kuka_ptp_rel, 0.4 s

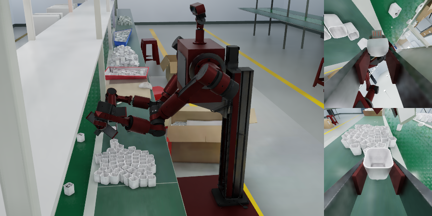R joints 127 -104 -80 -68 46 99 -80, 496 7 88, 0 88 -47, 100 0 -1, 33. L joints -124 -121 69 -95 -33 120 -65, 538 106 152, -1 -90 -43, 76 -29 59, 27. Torso joints 516. Base. Camera 457 1818 868, -12 -93 -34, -99 13 0

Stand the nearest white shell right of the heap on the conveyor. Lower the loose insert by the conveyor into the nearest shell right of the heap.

R: GRIP(0.0)
L: PTP_REL {A1 0.73, A2 -10.38, A3 -7.57, A4 -2.48, A5 5.65, A6 0.12, A7 -21.92}
L: GRIP(0.0)
